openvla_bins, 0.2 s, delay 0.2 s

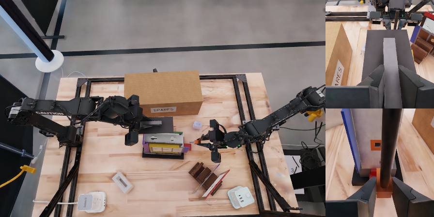R 171 156 938, -86 16 48, 6 -91 41, 16. L -54 58 793, 82 22 53, 3 91 -42, 14. Camera 1034, -1 -41 -91

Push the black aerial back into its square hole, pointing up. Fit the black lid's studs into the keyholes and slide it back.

122 129 128 128 128 128 0 135 133 128 128 129 132 0
